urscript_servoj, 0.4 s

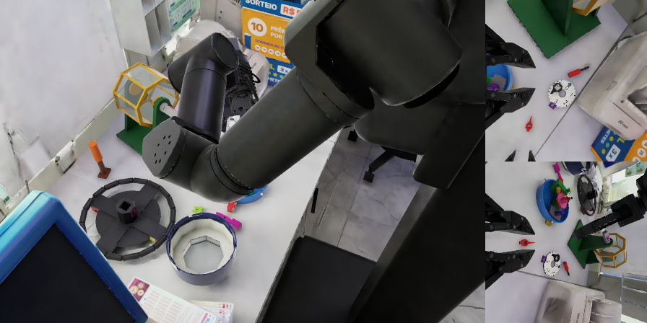R joints 49 -35 22 -102 -8 -22 -10, 178 -163 68, 79 37 -50, 42 -91 0, 29. L joints -41 19 -68 -100 81 70 45, 322 -69 94, 20 -27 -94, -81 -59 0, 38. Camera -21 596 847, 27 -58 -77, -90 -43 0
servoj([0.8498, -0.6151, 0.3876, -1.7726, -0.1450, -0.3818, -0.1691]) # right
rq_move(184) # right
servoj([-0.7136, 0.3291, -1.1883, -1.7421, 1.4144, 1.2231, 0.7875]) # left
rq_move(161) # left

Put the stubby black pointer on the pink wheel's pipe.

servoj([0.8544, -0.6192, 0.3835, -1.7762, -0.1462, -0.3809, -0.1701]) # right
rq_move(183) # right
servoj([-0.7695, 0.1861, -1.2558, -1.5624, 1.3146, 1.1926, 0.6822]) # left
rq_move(160) # left
